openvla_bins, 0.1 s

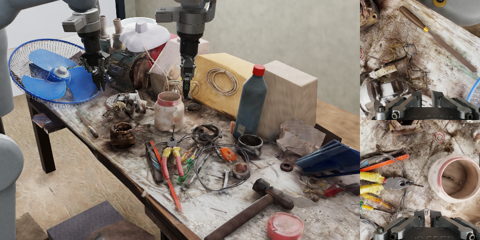R 16 -71 1089, -5 86 51, 1 -51 86, 8. L -251 -102 1230, 10 87 48, -93 -8 35, 15. Camera 627, 0 -86 -51

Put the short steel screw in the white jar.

122 125 134 127 127 125 0 127 136 133 128 128 127 37
